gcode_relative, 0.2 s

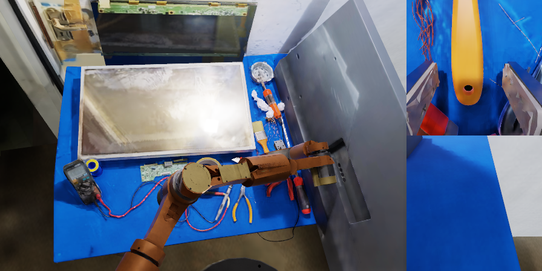R 418 -466 95, 92 -2 -38, -1 -100 2, 84. L 443 -132 35, 21 1 -98, 5 -100 0, 35. Camera 184 242 977, 37 -16 -92, -19 -98 9

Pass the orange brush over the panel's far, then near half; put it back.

T2 G91 G1 X-1.5 Y5.2 Z42.1 A0.0 B-1.4 C-0.3 S34.7
